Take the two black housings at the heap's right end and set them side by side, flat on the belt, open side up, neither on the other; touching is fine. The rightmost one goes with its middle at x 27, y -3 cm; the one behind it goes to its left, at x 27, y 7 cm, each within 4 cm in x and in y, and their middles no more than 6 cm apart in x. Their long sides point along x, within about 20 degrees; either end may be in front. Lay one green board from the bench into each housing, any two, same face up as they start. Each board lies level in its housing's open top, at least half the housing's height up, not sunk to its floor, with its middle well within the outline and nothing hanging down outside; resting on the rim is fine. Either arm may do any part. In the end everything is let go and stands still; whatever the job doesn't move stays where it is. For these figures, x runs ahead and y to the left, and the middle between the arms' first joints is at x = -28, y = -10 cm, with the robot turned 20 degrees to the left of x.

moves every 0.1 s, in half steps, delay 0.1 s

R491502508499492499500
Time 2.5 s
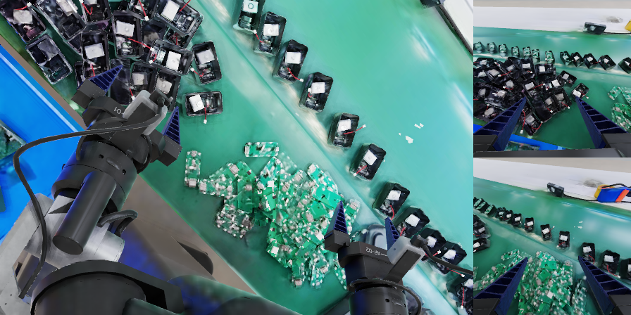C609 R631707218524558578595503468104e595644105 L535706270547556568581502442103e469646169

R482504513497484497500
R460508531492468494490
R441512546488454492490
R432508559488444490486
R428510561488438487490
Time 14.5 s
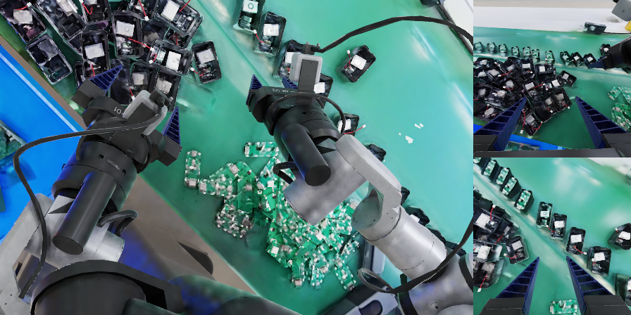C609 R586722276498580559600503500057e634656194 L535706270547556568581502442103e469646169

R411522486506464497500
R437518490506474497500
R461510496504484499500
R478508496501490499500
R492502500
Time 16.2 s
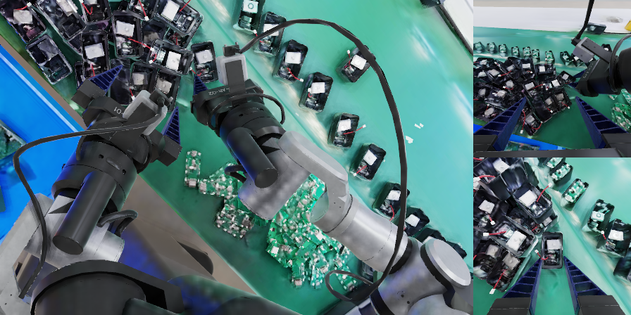C609 R564734279481577561596501528043e623659198 L535706270547556568581502442103e469646169

R501500501500500500489
R503484500500500500489
R506466497500500500489
R508440500
R508424500
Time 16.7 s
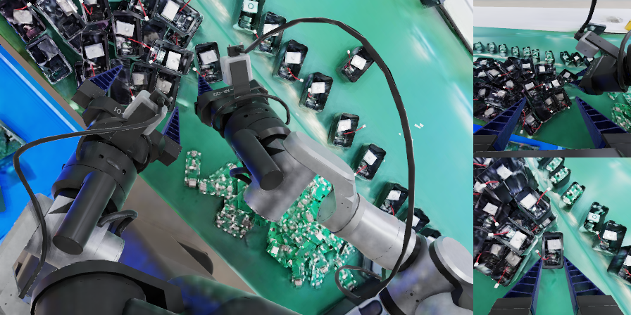C609 R565730279482578560596501528042e626657199 L535706270547556568581502442103e469646169

R504438502
R501462501
R501484501
R501492504
hold
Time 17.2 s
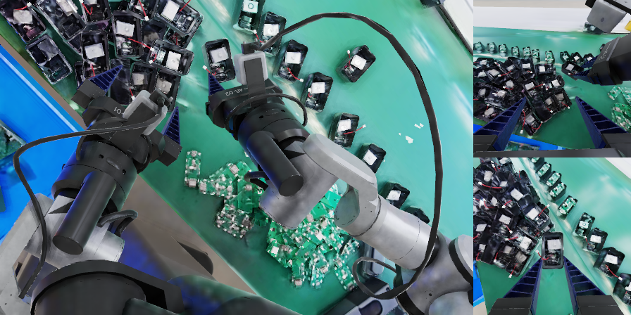C609 R566719279481577560596501529042e630654200 L535706270547556568581502442103e469646169

hold
R514498506500506500490
R528496510500512500490
R559496522500526500490
R582496530500536500490
R603496535500544500490
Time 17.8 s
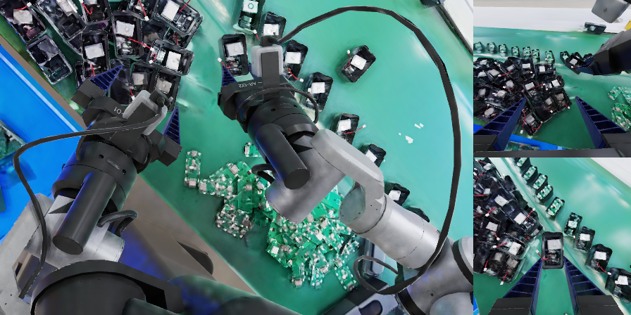C609 R575718282490577562599501516042e631654200 L535706270547556568581502442103e469646169

R614498539500550500490
R619500540500550500490
R616500540500550500490
R616500543500550500490
R613502543500548500490
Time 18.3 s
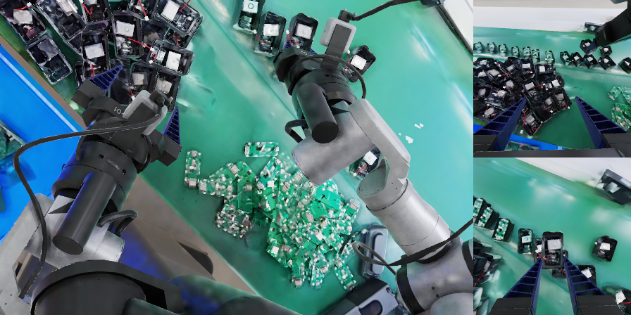C609 R605718292518577561596501471042e631653201 L535706270547556568581502442103e469646169

R593532534500540500490
R571560527500530500490
R541568512499516499490
R521560505499506499490
R506544500
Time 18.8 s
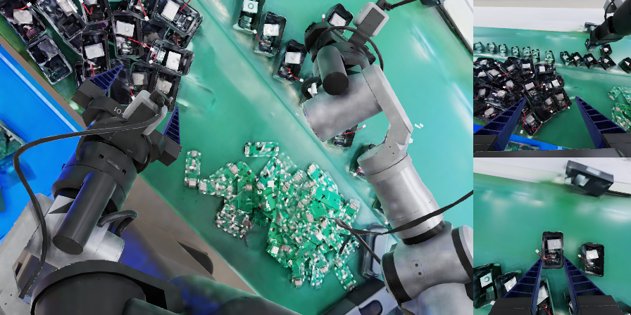C609 R623729299533577554585501447042e624652206 L535706270547556568581502442103e469646169

R504528499
R500512500
hold
hold
hold
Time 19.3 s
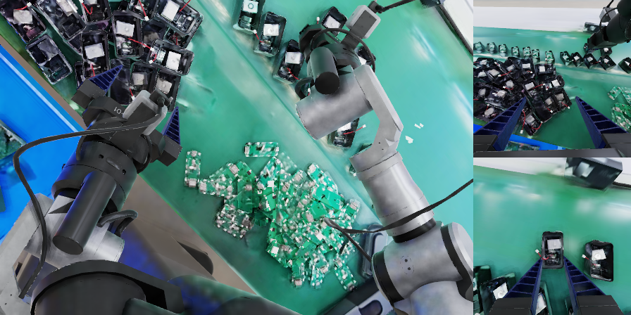C609 R623734299533578554585500447042e621652207 L535706270547556568581502442103e469646169

R500498500500500500514
R500498500500500500514
R499482499500500500511
R496466496
R480440478499500501500
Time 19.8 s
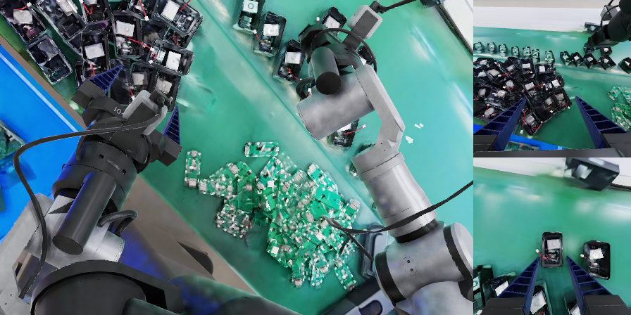C609 R623732299534578553585500447056e623652206 L535706270547556568581502442103e469646169

R466422460496502504500e549490488
R452446424488504514492e545494481
R449472397478504517492
R450498378472508520489
R451502379474510519492
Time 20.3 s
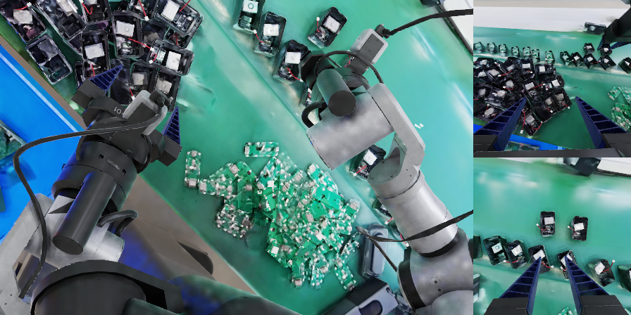C609 R614721279528587541582500443048e631652202 L535706270547556568581502442103e469646169

R454514376474510513492
R453520378476510509495
R453530378479508503500
R453536381483508499500
R462534399486506497500e495514480
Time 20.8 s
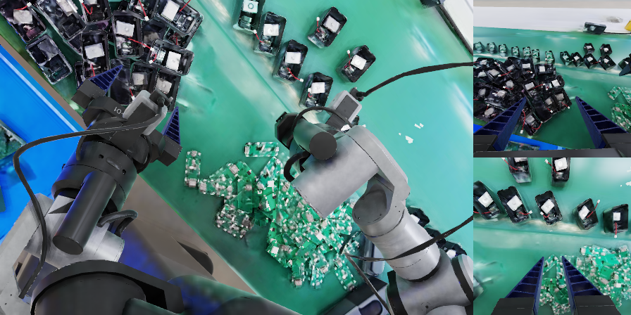C609 R601727244525595517575492435038e631659193 L535706270547556568581502442103e469646169

R468528421489504497500e500504494
R485516454493500495500
R490510471
R495504486
R499502493e508492509
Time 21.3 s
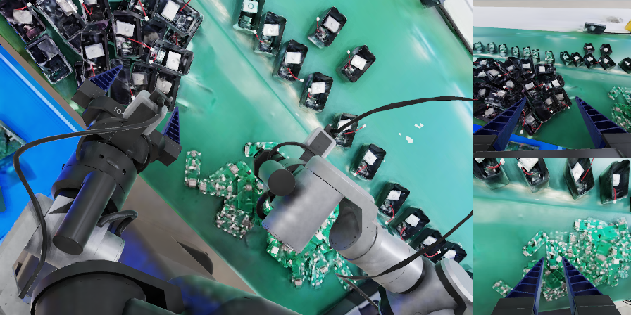C609 R596731233527596511574487434038e630661190 L535706270547556568581502442103e469646169

Re507492510
hold
hold
hold
hold
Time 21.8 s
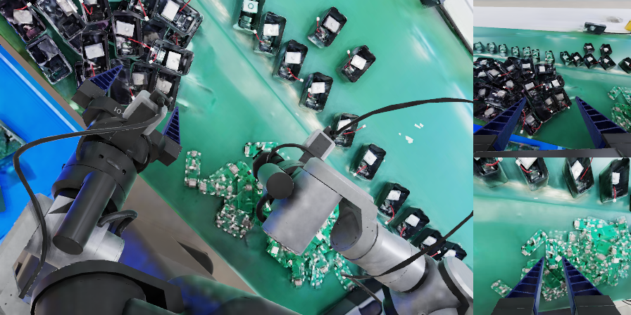C609 R597731232527596511574487434038e630660191 L535706270547556568581502442103e469646169

hold
R500508500
R503518500500502500500
R503526500
R501530499e506488516
R501524499e509482522
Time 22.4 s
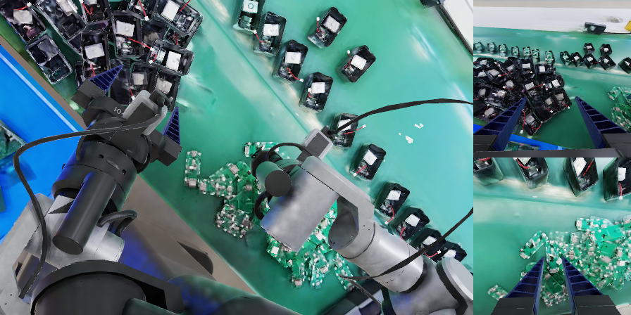C609 R596735232526596511573487433038e630660190 L535706270547556568581502442103e469646169

R507514505
R501506501499500499477
R501502501499502499477
R500500503500500500489e506488516
R500498503500500500491e508488514
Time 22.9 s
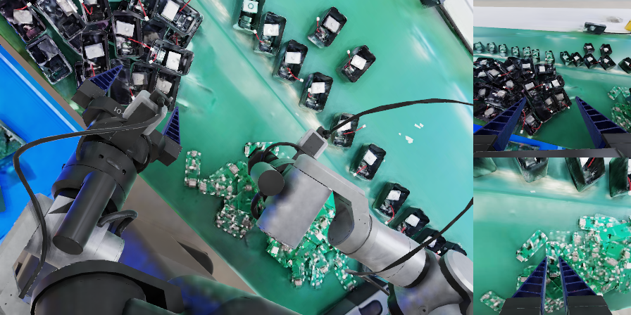C609 R597738232527596510573486433025e631659193 L535706270547556568581502442103e469646169

R503484503501500499491
R501472501500500500491
R499454501
R501440504e523464531
R500452506e523460536
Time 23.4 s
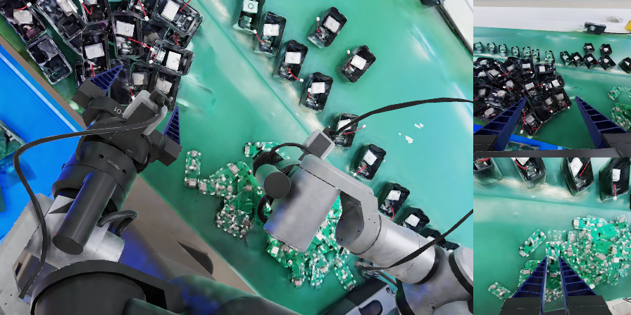C609 R597731232527596509573486433025e633656195 L535706270547556568581502442103e469646169

R504470507
R501488501
R500496500
hold
Re504490510
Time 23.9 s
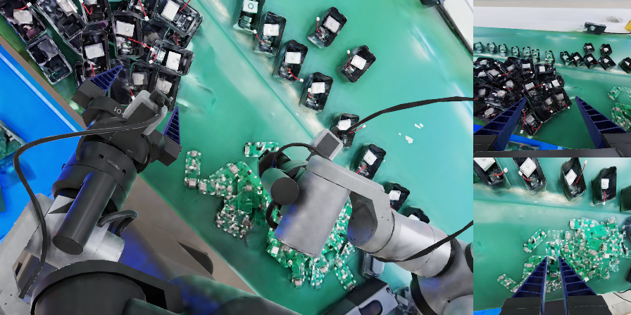C609 R597725232527596510573486433025e636651200 L535706270547556568581502442103e469647170

R511496515503500500490 L511502498497506503495
R522496526e516478512 L523504495495510507495
R545494551507502499490 L553506495491524511481
R563490575510502499490 L574512492485536516483e480554597
R578488591510502499490 L595512491485544519471
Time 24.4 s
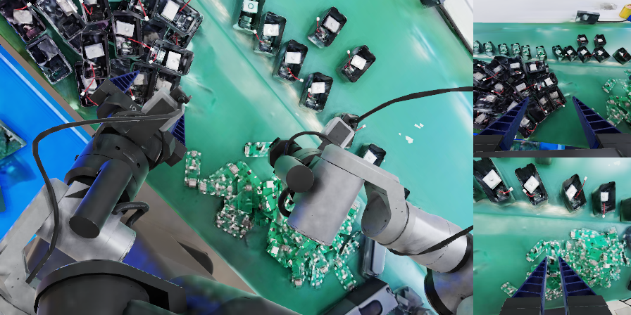C609 R605724242527595514574489433025e640646201 L544710268551566554571503429084e469653182

R582490598511500500490 L608516485484550521479
R586492603513502499490 L612526474485552519473
R585492601513504499490 L609534468488550516482
R585496601513504499490 L602544455491548511483
R584500600511502500490 L597548449494544508491
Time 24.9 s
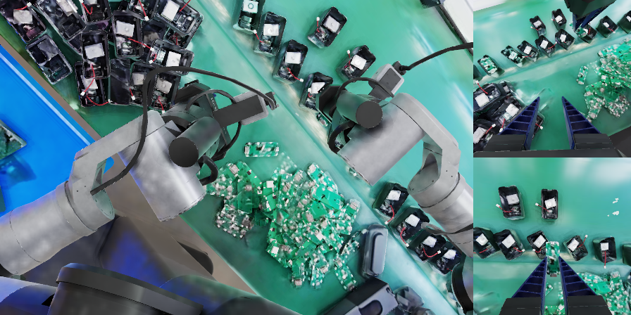C609 R626723268527593524574496433025e644640204 L572718259557580520531501405043e477668212

R567508579510502502490 L585558438496538504494
R554510562508504500490 L576558435499534496500
R534510537 L555550444499526496500
R520504525504502502490e488506505 L540538458500518497500
R508502514e494506500 L527524473500512497500
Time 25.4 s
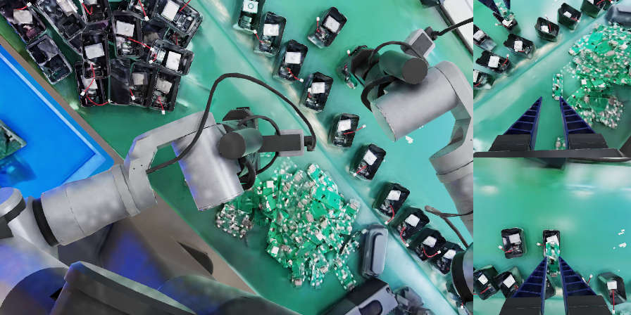C609 R639726282527592529574500433025e643638207 L588730246561580503506500400037e487671219

R500502503 L513516482500508500500e506500516
R496498504 L507506493e501498516
R497498503
R497498503
R497498503
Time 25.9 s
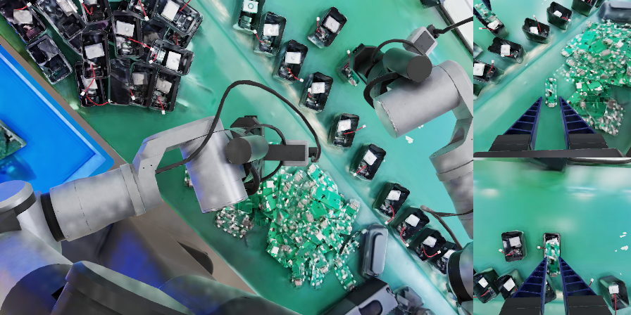C609 R639726282526592530574501433025e642639206 L591732243561579501501500400037e488671221

R500498503
hold
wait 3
R505502506500502500490
R511508512500504500490
R513514518499504501490
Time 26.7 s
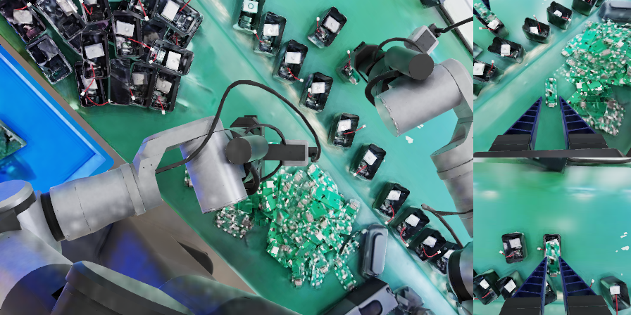C609 R640727284527592530573501431025e641639208 L591732243561579501501500400037e488671221

R516520520499506501490
R512518513
R506516503
R500506500500500500514
R499502499499500501512
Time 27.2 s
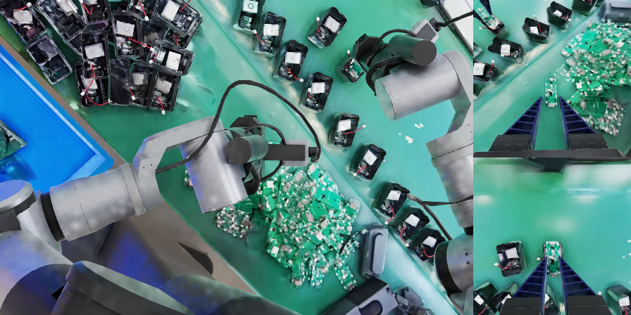C609 R642730287527592529571501429029e637639210 L591732243561579501501500400037e488671221

R499500499499500501507
hold
R496486498
R496472496
R511458471500500500507
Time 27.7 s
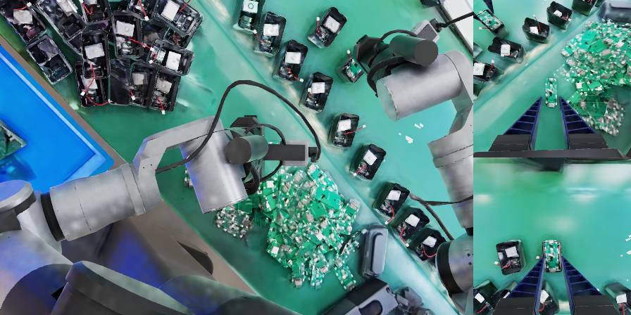C609 R643728285527592528571501429036e641638207 L591732243561579501501500400037e488671221

R523450446500498500507
R537456419500498500514
R541460408501498501511
R536472421500498500510e557494420
R525478442500498500506e535498438
